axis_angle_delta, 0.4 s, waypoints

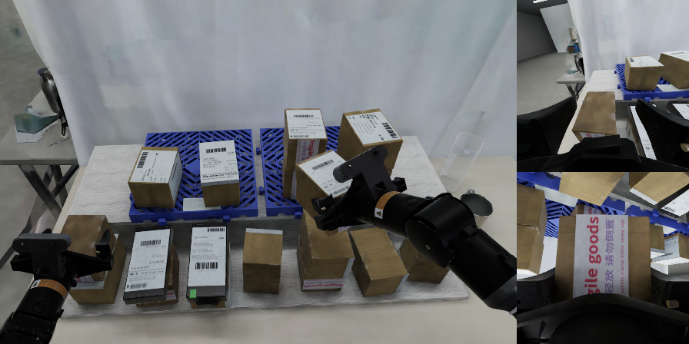R 298 -148 338, 74 33 -59, -45 89 -5, 76. L 291 338 237, 96 7 -27, 4 -99 -10, 100. Camera -131 0 828, 71 -1 -71, -2 -100 0

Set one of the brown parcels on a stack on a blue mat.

right position: 3.9 9.3 3.3; rotation: -0.98 -0.12 -0.18 2.6; gripper: 6.0
left position: 1.8 2.1 -0.5; rotation: -0.86 -0.18 -0.48 5.2
